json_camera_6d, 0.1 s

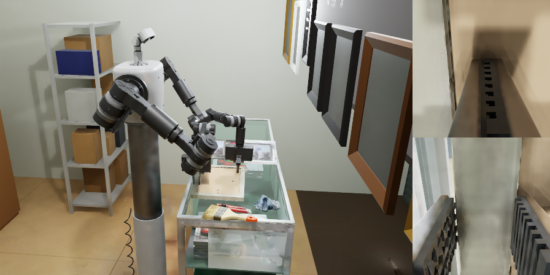R -49 224 1853, 0 94 33, 99 4 -11, 24. L 171 177 1980, -4 94 34, -99 -7 9, 0. Camera 877, 0 -94 -34
{"right": {"position": [-0.049, 0.224, 1.853], "rotation": [0.118, -0.330, 0.937, 0.993, 0.041, -0.111], "gripper": 0.024}, "left": {"position": [0.171, 0.177, 1.980], "rotation": [-0.113, 0.337, -0.935, -0.993, -0.073, 0.094], "gripper": 0.000}}

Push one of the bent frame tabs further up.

{"right": {"position": [-0.049, 0.224, 1.853], "rotation": [0.119, -0.330, 0.937, 0.993, 0.041, -0.111], "gripper": 0.000}, "left": {"position": [0.176, 0.177, 1.979], "rotation": [-0.117, 0.336, -0.935, -0.993, -0.073, 0.098], "gripper": 0.000}}
